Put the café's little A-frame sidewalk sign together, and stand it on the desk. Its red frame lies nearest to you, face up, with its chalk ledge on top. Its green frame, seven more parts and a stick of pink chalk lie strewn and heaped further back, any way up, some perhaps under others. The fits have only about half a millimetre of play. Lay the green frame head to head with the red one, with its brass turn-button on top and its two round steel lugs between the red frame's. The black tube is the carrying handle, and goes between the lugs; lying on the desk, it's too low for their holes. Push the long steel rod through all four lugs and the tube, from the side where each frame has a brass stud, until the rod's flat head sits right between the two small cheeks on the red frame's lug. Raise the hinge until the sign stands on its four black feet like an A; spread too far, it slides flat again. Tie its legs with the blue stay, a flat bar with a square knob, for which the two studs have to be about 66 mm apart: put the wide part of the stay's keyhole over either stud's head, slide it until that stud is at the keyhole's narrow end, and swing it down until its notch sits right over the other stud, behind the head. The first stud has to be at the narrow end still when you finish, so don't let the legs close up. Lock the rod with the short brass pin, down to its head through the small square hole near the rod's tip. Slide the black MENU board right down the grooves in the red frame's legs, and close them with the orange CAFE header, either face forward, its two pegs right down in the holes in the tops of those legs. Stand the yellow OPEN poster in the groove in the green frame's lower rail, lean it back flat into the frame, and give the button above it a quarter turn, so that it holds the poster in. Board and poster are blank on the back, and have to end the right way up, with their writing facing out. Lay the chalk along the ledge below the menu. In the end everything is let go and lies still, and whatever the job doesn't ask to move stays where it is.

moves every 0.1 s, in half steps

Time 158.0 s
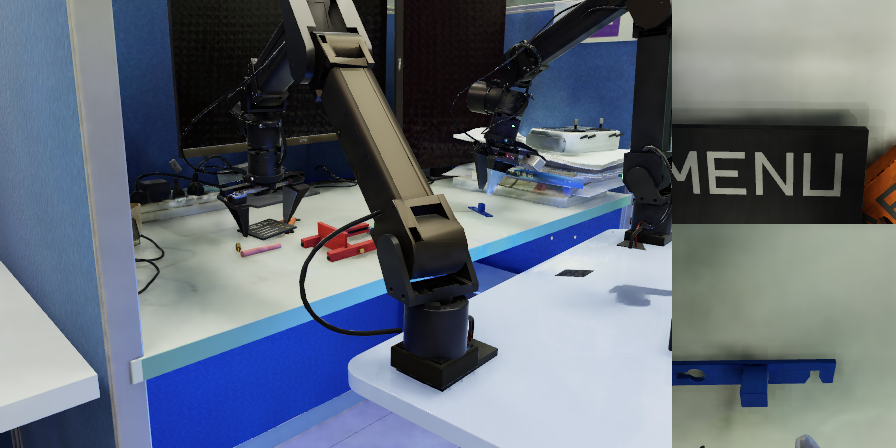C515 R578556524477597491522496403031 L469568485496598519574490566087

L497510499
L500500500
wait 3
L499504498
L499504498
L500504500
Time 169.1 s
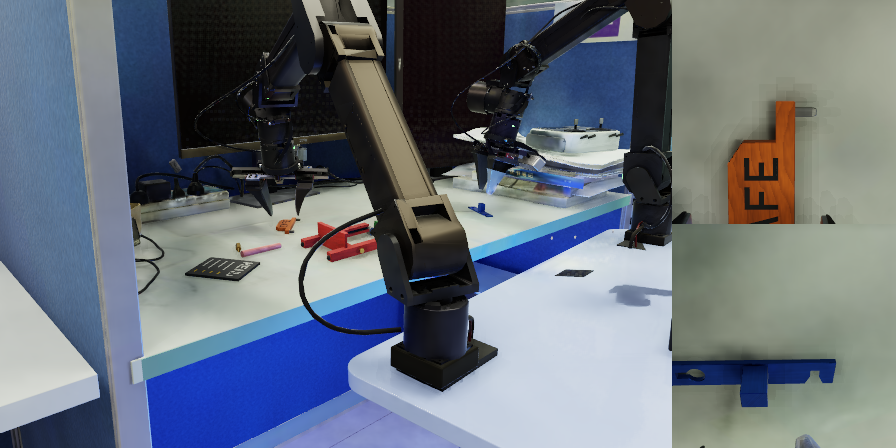C515 R578556524477597491522496403031 L477563496505594535600498491047

L504520503
L505522504
L504522503
L504522500
L504522500
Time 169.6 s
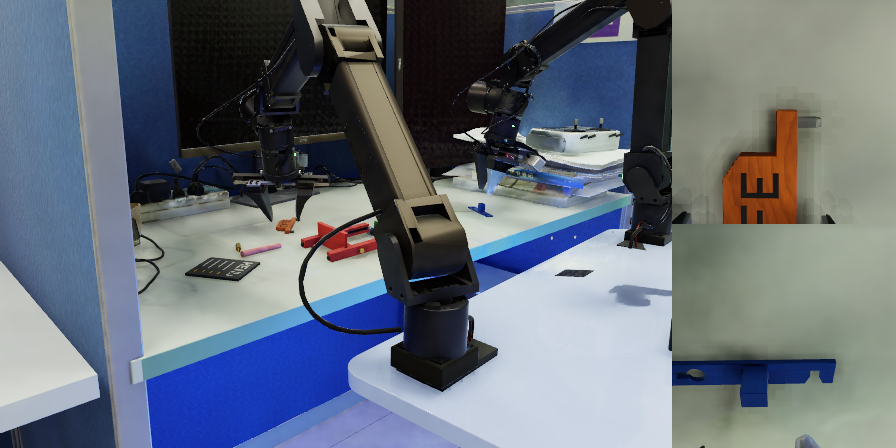C515 R578556524477597491522496403031 L477566497504594535600499492047

L504522500
L504524500
L504524498
L504518498
L504512498
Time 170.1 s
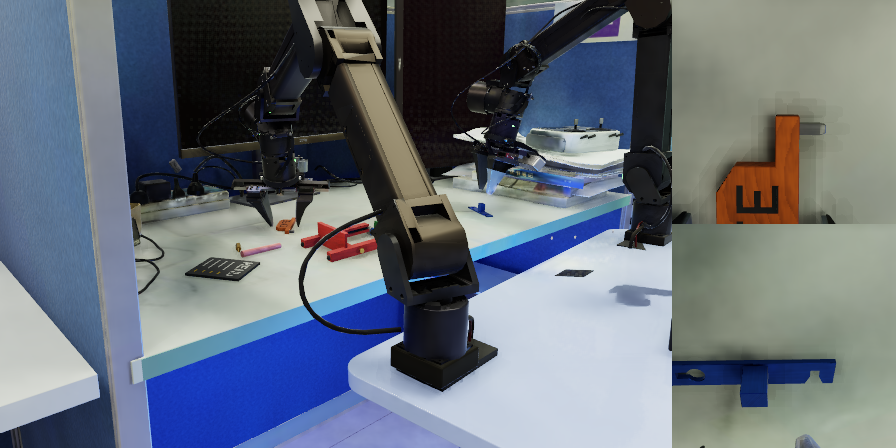C515 R578556524477597491522496403031 L477568497504593535600499492047

L504512498
L504512498
L504512498497502499460
L504510498497502499460
L509510495498502496468
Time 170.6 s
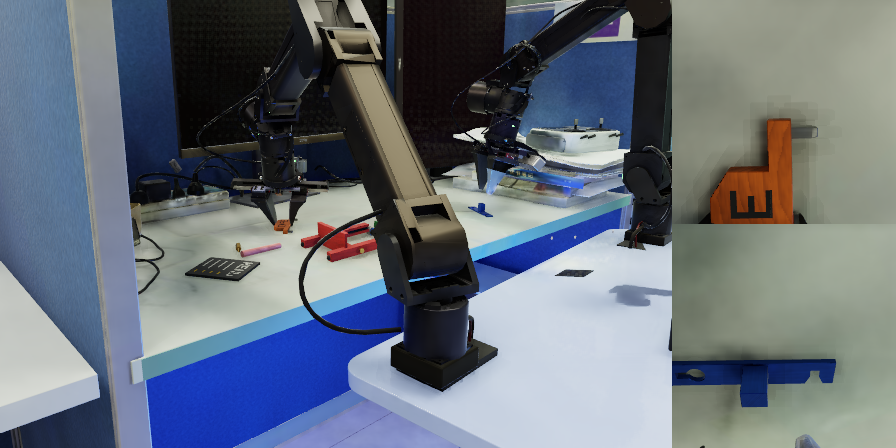C515 R578556524477597491522496403031 L476568498503593536600500492027

L509510495498502496474
L509510495498502496474
L500500500500500500474
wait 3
L502478499
L500456500
L505448502500492500490
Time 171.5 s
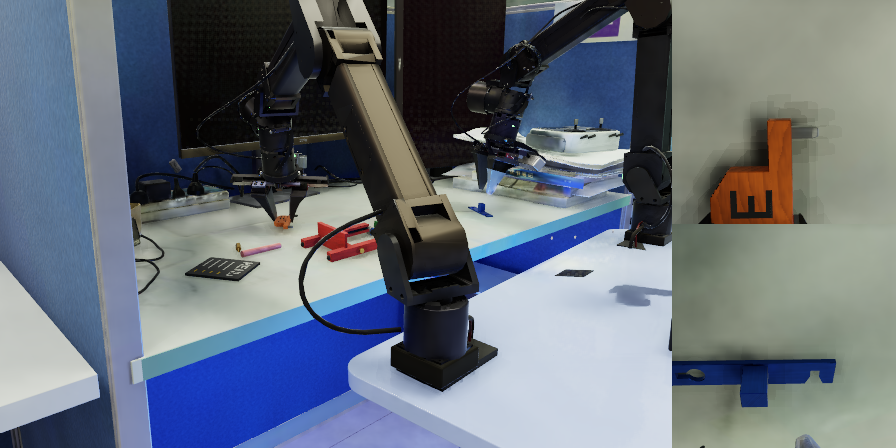C515 R578556524477597491522496403031 L477565497503594535600499493027

L511450503503484501490
L530470509502452499490
L546486514502426499490
L557498517502410499490
L553498519504404498490
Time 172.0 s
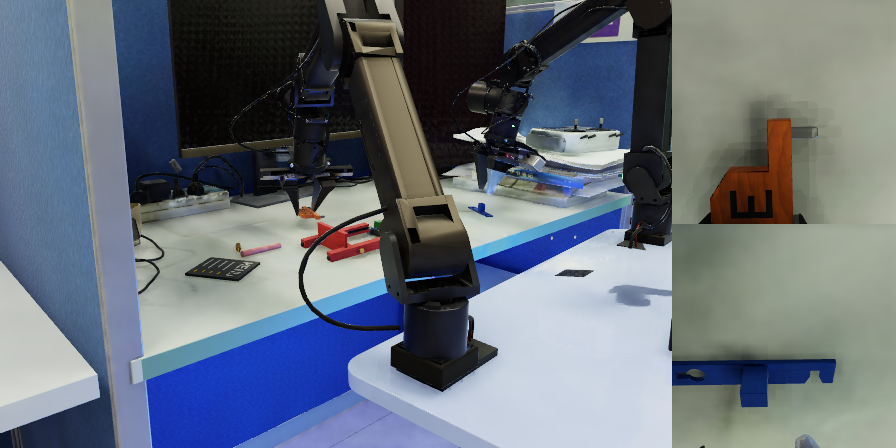C515 R578556524477597491522496403031 L487563499489594531593498536027

L534498513504418500490
L522504507502436499490
L509514500500460500490
L497518499501478502490
L493520499501490502490
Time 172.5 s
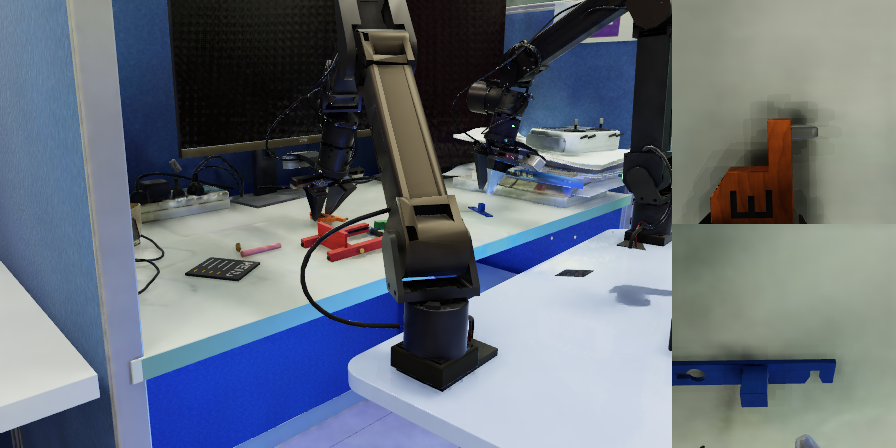C515 R578556524477597491522496403031 L493566500480594526575497567027

L491520500
L492510502
L493500504
L494500501
L493500499
L493500499
L494500501
L496500500
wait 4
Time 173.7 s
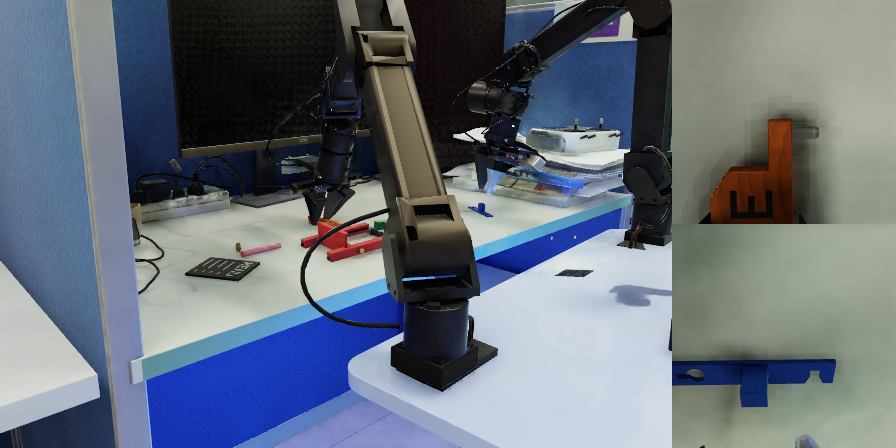C515 R578556524477597491522496403031 L492568500479594527574497568027

L499500498498500501514
L499500498498500501509
L499500498498500501506
hold
hold
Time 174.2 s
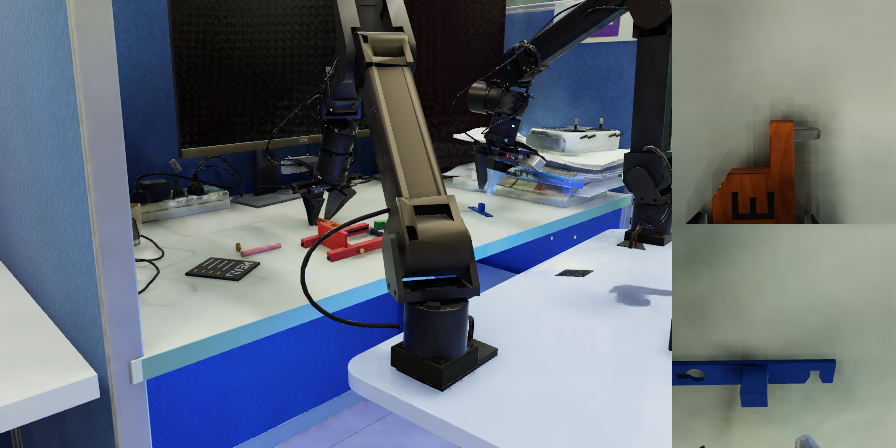C515 R578556524477597491522496403031 L492568500478594526574498568036

hold
L505476497
L512452496
L519440492501502497500
L525436487503504496500
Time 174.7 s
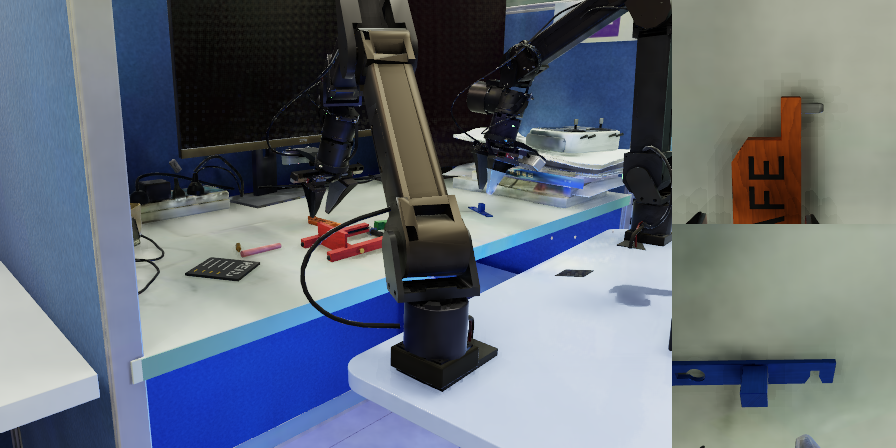C515 R578556524477597491522496403031 L493562498479595524574499568036

L556462461493512490492
L583488435485520485492
L604504419479524482490
L606500418478524480493
L588496432483522482500
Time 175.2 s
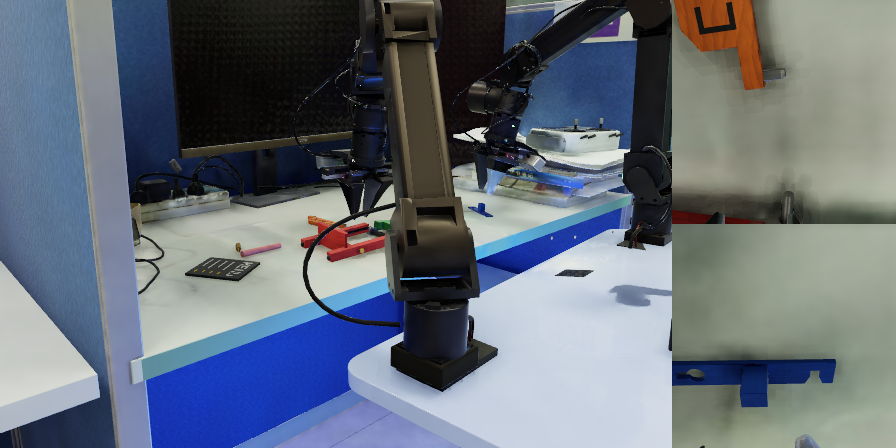C515 R578556524477597491522496403031 L513561481492599511582500557023

L574496442485518485500
L541496471494510492500
L519494490500504496500
L505492502
L505492504
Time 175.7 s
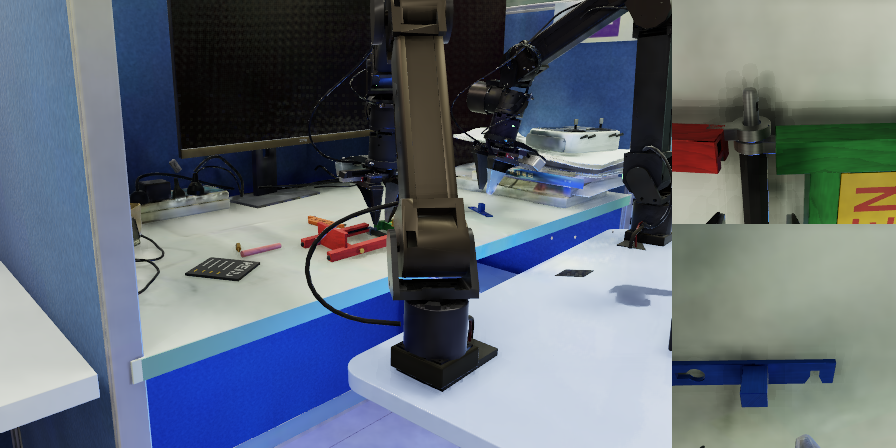C515 R578556524477597491522496403031 L520562476497600506585500552022

L505492504
L503492505
L502494504
L503496501
hold
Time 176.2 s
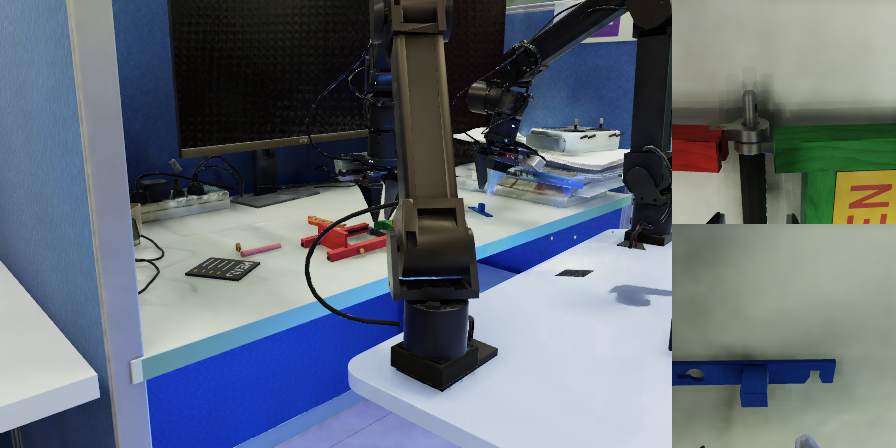C515 R578556524477597491522496403031 L520561476498600507585498552022

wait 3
R500504500
R499512503502498499500
R499514503
R497514504
R496514502
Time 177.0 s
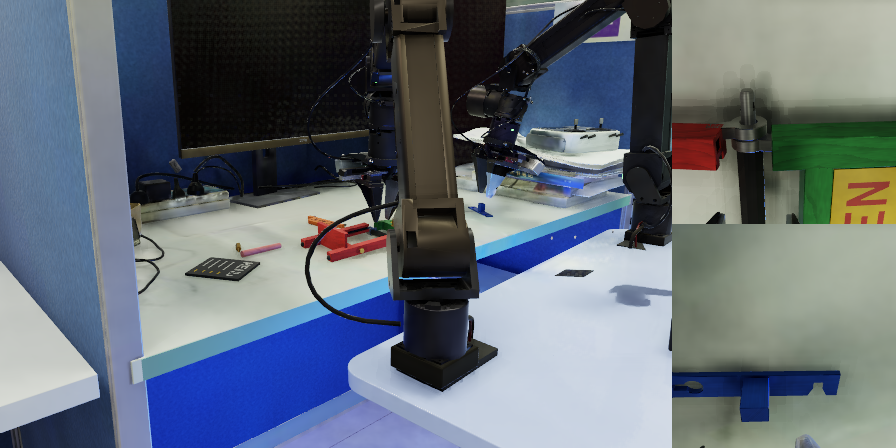C515 R578558524478597491522496403031 L520560476498600507585498552022

R496512502
R496512502503498501500
R495514503
R496512502
R496512502
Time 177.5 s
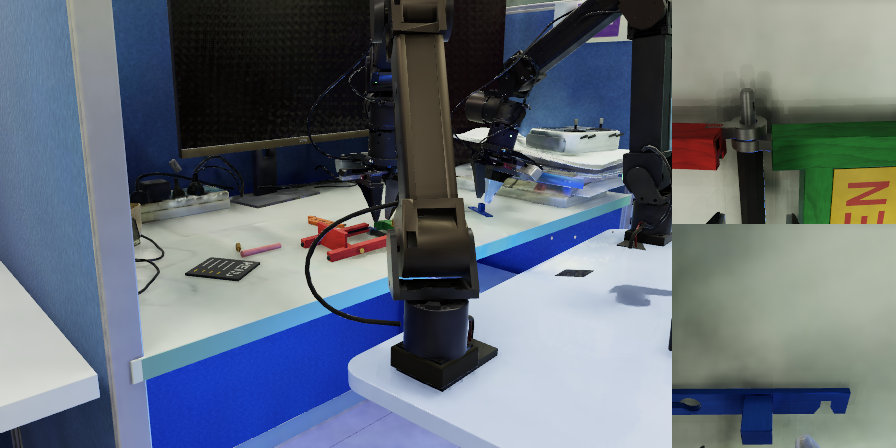C515 R577561524477597491523496403031 L520560476498600507585498552022

R496514500
R496512500
R497512499
R498514501
R498514501
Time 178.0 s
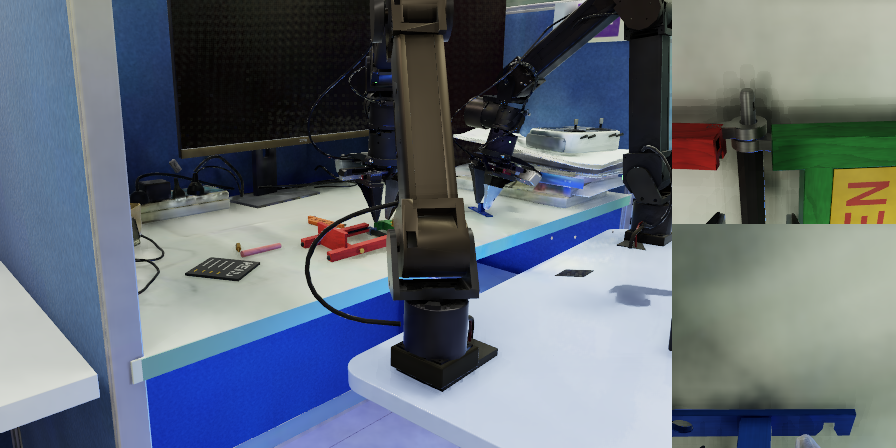C515 R577564524477597491523497403031 L520560476498600507585498552022

R496506502
hold
hold
hold
R498502501502500499470
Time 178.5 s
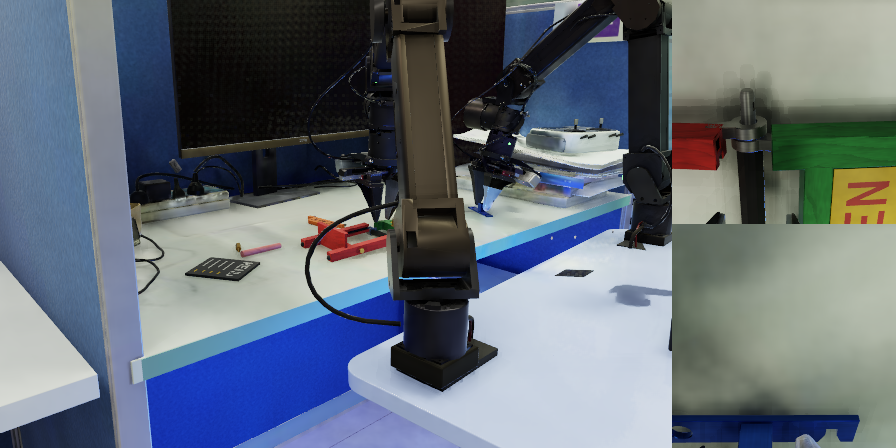C515 R577565524477597491524497403024 L520560476498600507585498552022

R498500501502500499470
R500500500500500500484
R500500500500500500490
R500500500500500500490
R500500500500500500490
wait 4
L496506502
L495512503
L493516504
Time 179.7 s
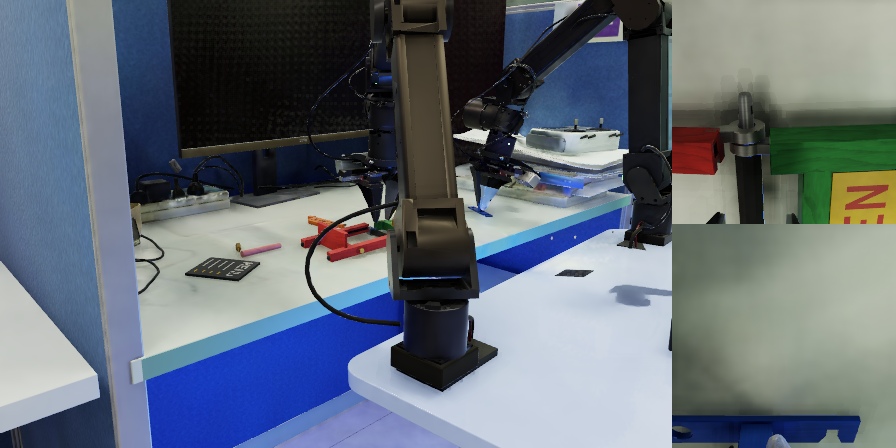C515 R577565524478597492524497403011 L520561477498600508586498552022

L494514501
L494516501
L492518502
L492520502
L494522501
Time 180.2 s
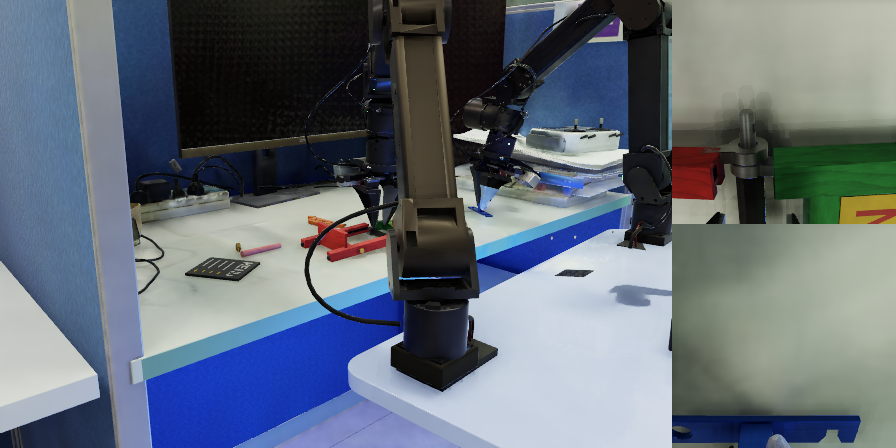C515 R577565524478597492524497403011 L519563477498600508586498552022

L495522503
L496520502
L497520499
L497520499
L498518501
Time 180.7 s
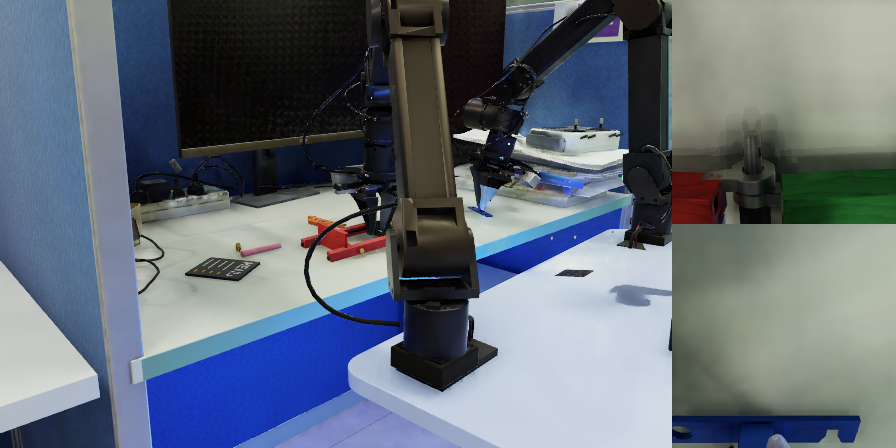C515 R577565524478597492524497403011 L518567477498600508585498552022

L498512501
L499510498
L499508498498500501478
L499506498498500501478
L497506499498500501490
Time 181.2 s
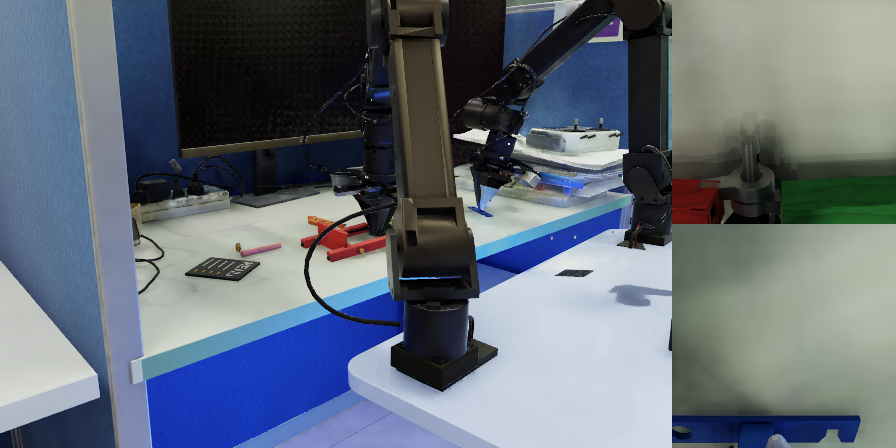C515 R577565524478597492524497403011 L518567477498600508585498552011

L497506499498500501490
L497506499498500501490
L497506499
L497504499
L497504499
L500500500
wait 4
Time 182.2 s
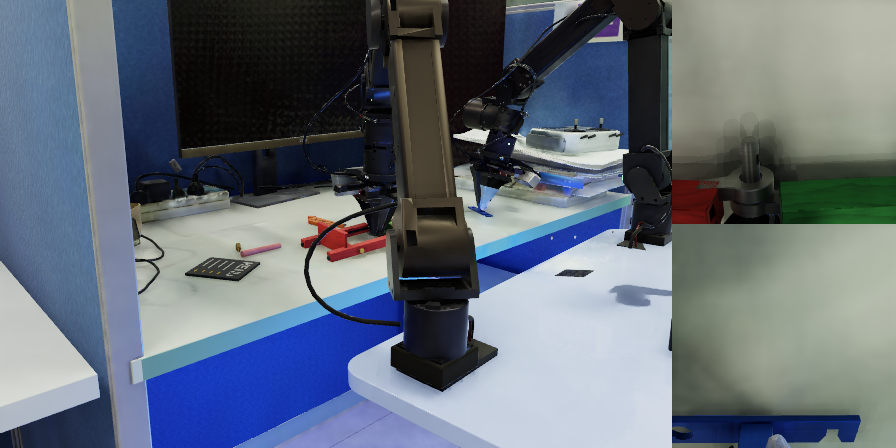C515 R577565524478597492524497403011 L518567477498600507586498552011

R500476500 L500478500
R500452500 L500456500
R507438487507492496490 L502440499
R514438472514484492490 L504432498
R519442433532464479490 L505428497
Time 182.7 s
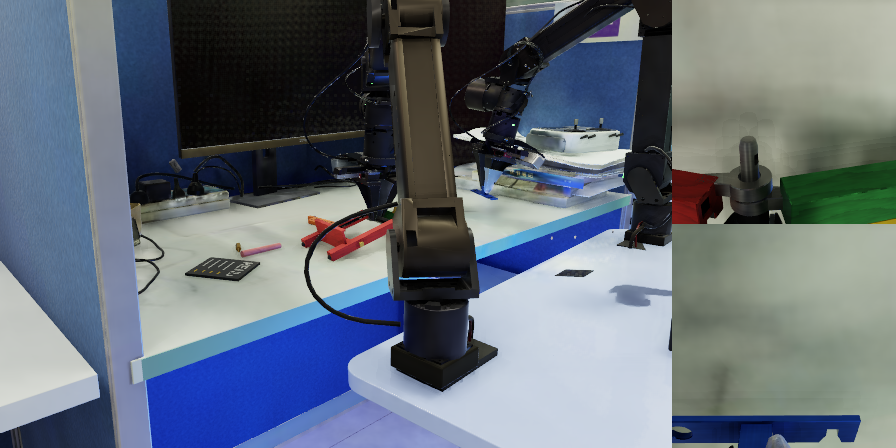C515 R578554520482598497531503405011 L518559478497600506586499551011

R515442406547448470490 L505430497
R504450393555438466490 L504432495
R497460402558440464490 L503430494
R486470406562442462490 L503436494
R476472409563442464490 L503442494
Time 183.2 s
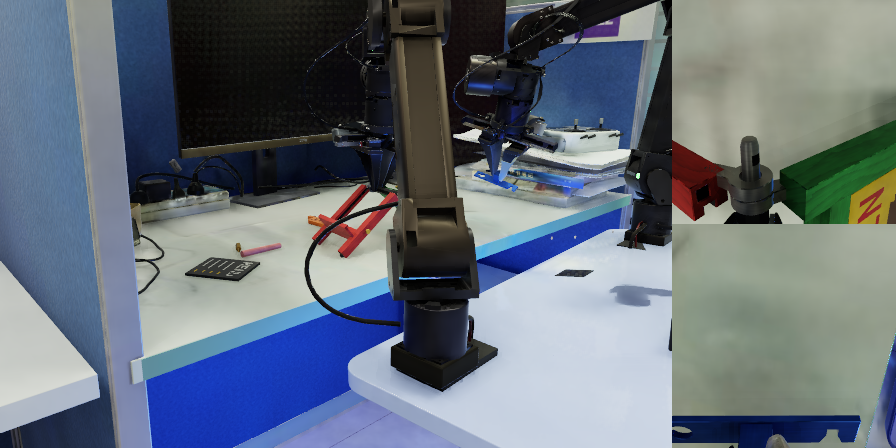C515 R574543494499593536578523442011 L518547478497600507586499551011

R463480411563440466490 L503448494
R455484413564440468490 L503454494
R445492414564438468490 L503462494
R436496414564436468490 L504466495
R422502415564436468490 L505474497
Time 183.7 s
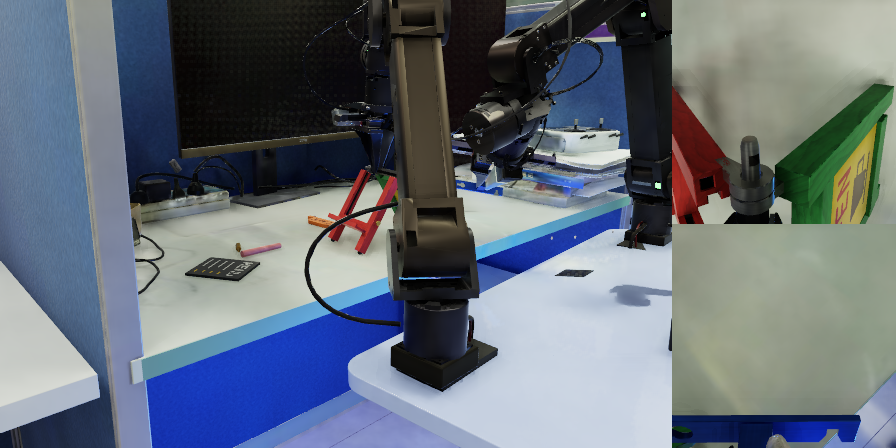C515 R559543469490567574599513501011 L518539478497600507586499551011

R413506415563436466490 L504480495
R405514419562438467490 L503482496
R402518423559438466490 L503482496
R410520446547450473490 L504484498
R421518467534462479490 L504484498
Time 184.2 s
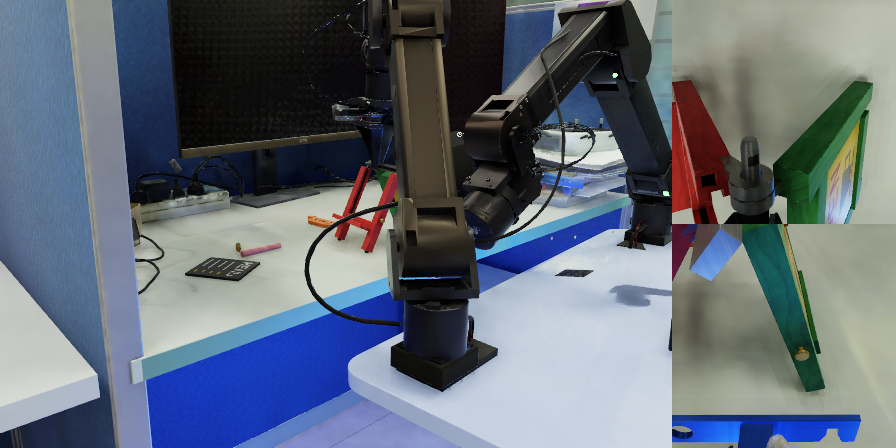C515 R537551449466539586588480544011 L518537478497600506586500551011

R444506496515480485490 L504486498
R463496515501492488490 L503488496
R475488525495498491490 L503488496
R479486525490500494490 L504488498
R489490513494500497490 L503490496
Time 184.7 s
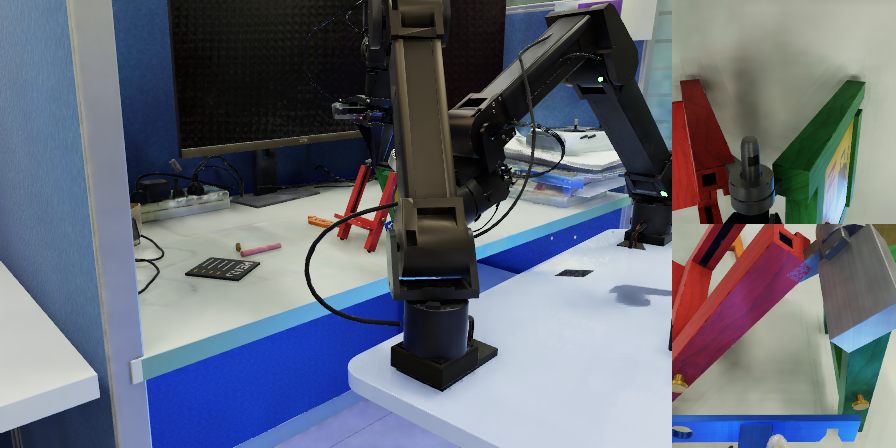C515 R529553453466542584584474548011 L518537478497600506586500551011

R495492503 L504492498
R501492497 L504494498
R500492500 L502496499
R502492499
R500492500
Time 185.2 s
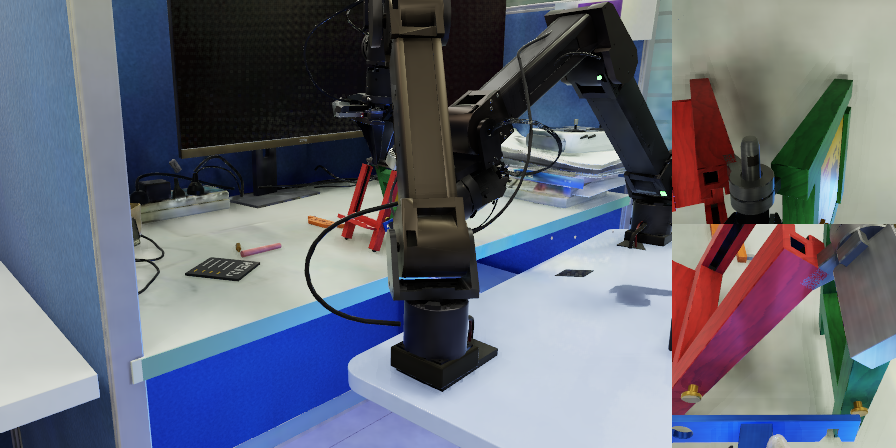C515 R529553453466543584584474548011 L518536477497600507586499552011

R500492500
R500492500
R500494500
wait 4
R499496503
R499494507 L500500500
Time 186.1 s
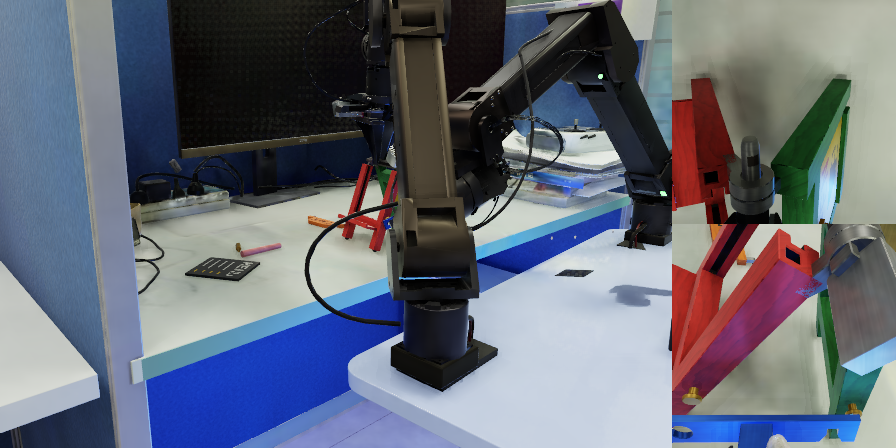C515 R529551453466543583584474548011 L518536477497600507586499552010

R498494508 L500498500
R496496509501500502490
R498498508500498504490
R497498506
R496498505
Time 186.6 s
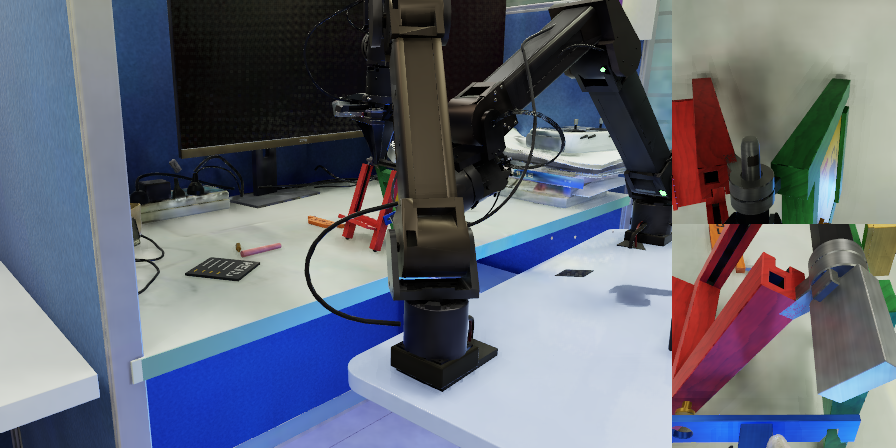C515 R529550454464543583583475549011 L518536477497600507586499552010

R497498506
R498500505
R497500504
hold
hold
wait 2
